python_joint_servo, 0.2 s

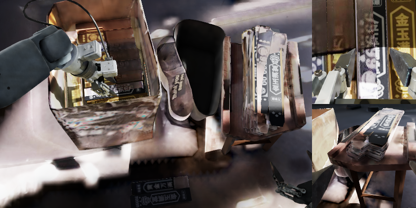R joints -125 72 61 123 31 7 -30, 297 -335 382, 93 24 -26, 25 -97 -2, 101. L joints -20 -58 88 -59 -49 11 49, 581 126 244, 3 -42 -91, -100 -8 0, 48. Camera 99 15 1215, 40 -2 -92, -5 -100 0
right.servo_j([-2.177, 1.265, 1.073, 2.141, 0.543, 0.128, -0.516])
right.gripper.move(0.101)
left.servo_j([-0.354, -1.011, 1.529, -1.036, -0.853, 0.191, 0.852])
left.gripper.move(0.048)

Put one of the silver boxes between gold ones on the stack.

left.servo_j([-0.349, -1.012, 1.528, -1.031, -0.856, 0.188, 0.850])
left.gripper.move(0.047)
